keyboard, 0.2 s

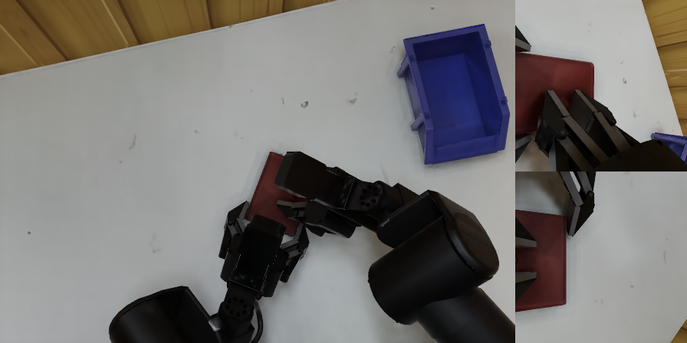R 51 916 136, -53 82 21, 35 -1 94, 25. L 22 941 106, 27 64 72, 93 0 -36, 78. Camera 954, 0 98 19, 100 0 0

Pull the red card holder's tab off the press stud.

R> d3 r3 s1 i3 j8 x8 L> r1 x12
